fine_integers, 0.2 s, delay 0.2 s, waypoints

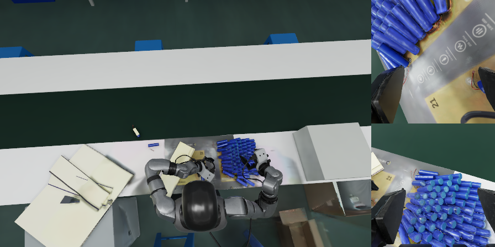R 232 -279 199, 73 32 -60, 37 -93 -4, 80. L 198 -89 70, 12 -65 -75, -66 51 -55, 79. Camera 68 55 1104, 36 -2 -93, -6 -100 0
23188,-27939,19858,-25999,-4706,-12795,7980,19812,-8950,6974,10568,-26055,10438,7937

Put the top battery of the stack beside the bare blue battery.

23188,-27939,19864,-26000,-4709,-12798,7980,22185,-10789,7167,5790,-28285,12260,7978
